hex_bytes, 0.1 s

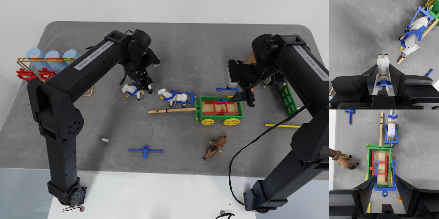R 228 590 341, -35 94 0, 0 0 100, 51. L -95 620 401, 14 99 7, 53 -2 -85, 30. Camera 717, -2 90 43, 100 2 0

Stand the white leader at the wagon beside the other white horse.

8008008008008008008C27EC8457D880280782DD0E
